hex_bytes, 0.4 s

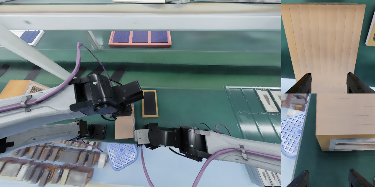R -1 465 -55, -66 75 -6, -8 0 100, 41. L -98 406 58, -1 100 -1, 100 1 9, 36. Camera 568, -2 94 35, 100 2 0

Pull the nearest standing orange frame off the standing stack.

8097EF8D67FE80C7FF8DD7FC8368477FF800816FFF
